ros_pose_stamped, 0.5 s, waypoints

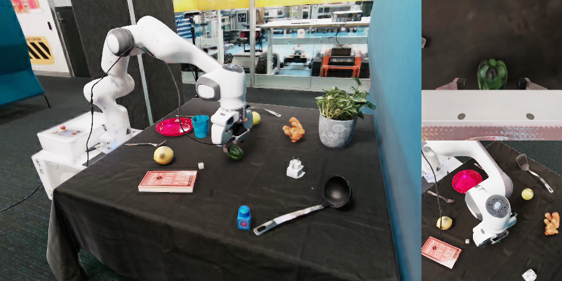R 680 -107 60, -2 1 -100, 27 96 0, 74. Camera 1011 -907 527, -42 78 -46, 90 44 -7
pose: {position: {x: 0.6798, y: -0.1072, z: 0.0605}, orientation: {x: -0.135, y: -0.991, z: -0.003, w: 0.009}}
gripper: {position: 0.0741}

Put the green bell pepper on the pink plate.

pose: {position: {x: 0.6825, y: -0.1081, z: 0.0265}, orientation: {x: -0.129, y: -0.992, z: -0.001, w: 0.003}}
gripper: {position: 0.0325}
